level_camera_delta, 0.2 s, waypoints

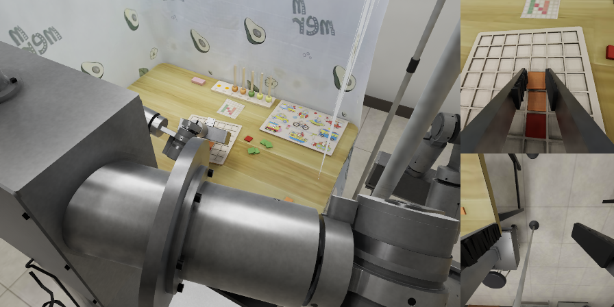R 405 730 491, 0 100 4, 87 2 -50, 96. L -74 861 915, 14 74 65, 95 8 -30, 23. Camera 890, -1 72 69, 100 1 0

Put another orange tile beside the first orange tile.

L501503500500500500489
